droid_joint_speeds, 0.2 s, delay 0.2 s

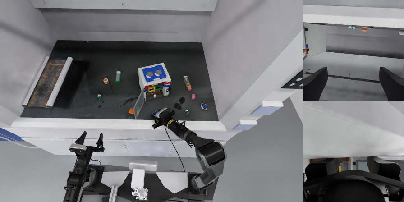R joints 28 100 -40 -31 -29 22, 367 -53 17, 66 59 -46, -66 75 2, 53. L joints -4 0 3 -1 8 -3, 187 282 90, 99 -8 -7, 7 100 -7, 86. Camera -86 -37 940, 51 2 -86, 6 -100 1

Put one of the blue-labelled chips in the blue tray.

[-0.01, 0.01, 0.01, -0.01, -0.02, 0.01, 0.37, 0.00, 0.00, 0.00, 0.00, 0.00, 0.00, 0.00]
